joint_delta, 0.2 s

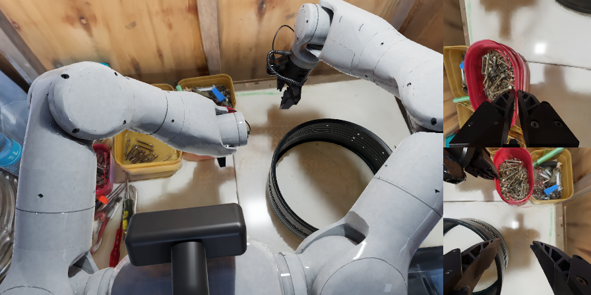R joints -148 49 129 -76 51 16 65, 493 -253 205, 2 18 -98, 100 -6 1, 62. L joints -29 -100 48 -95 -114 41 15, 421 -54 92, 38 4 -92, -92 -8 -39, 2. Camera -8 -31 888, 46 -4 -89, -9 -100 0

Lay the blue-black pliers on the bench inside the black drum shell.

R500500500500500500500499 L468509483492498516484498
